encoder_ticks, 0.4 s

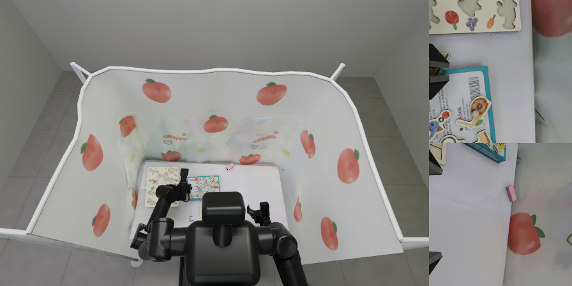R joints 58 -18 -2 -141 -15 26 -5, 251 -229 146, 80 12 -59, 14 -99 -1, 86. L joints 1 25 -14 -112 63 67 46, 400 199 77, 48 -3 -88, -8 -100 -1, 10. Camera -112 40 1499, 51 -2 -86, -1 -100 1
2713,1846,2030,449,1881,2339,1995,86,2063,2336,1892,770,2765,2813,2566,10

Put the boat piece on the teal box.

2713,1846,2030,449,1881,2339,1995,86,2053,2332,1866,772,2756,2813,2556,4
